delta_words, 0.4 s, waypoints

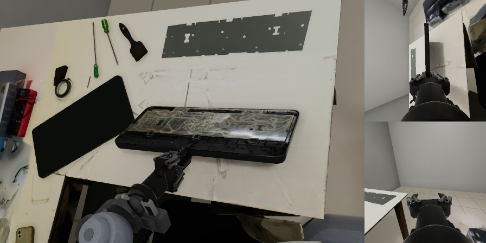R 227 750 390, -5 23 97, 100 0 5, 90. L -351 752 194, 29 67 68, -13 74 -66, 20. Camera 884, -42 85 30, 90 45 0

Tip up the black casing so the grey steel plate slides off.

L left 7 up 6 near 30 tipnear 4 tipleft 1 close 20
